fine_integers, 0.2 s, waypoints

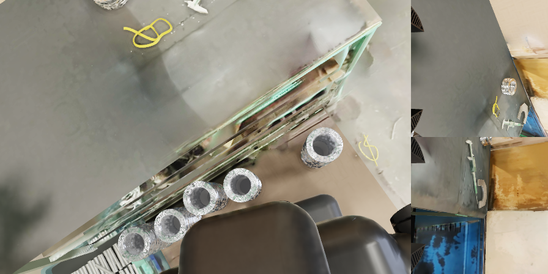R 367 -431 134, 89 38 -26, 39 -92 -1, 94. L 257 551 249, 70 -38 -60, -46 -89 2, 94. Camera 147 -58 853, 19 14 -97, -30 -94 -19
36713,-43061,13442,-22713,-4572,-17313,9440,25659,55100,24897,25523,-6061,12587,9440

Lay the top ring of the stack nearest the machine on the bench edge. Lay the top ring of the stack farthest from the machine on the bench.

36225,-42910,13103,-22913,-5021,-16928,5481,25018,55020,24214,25623,-6408,12398,5493
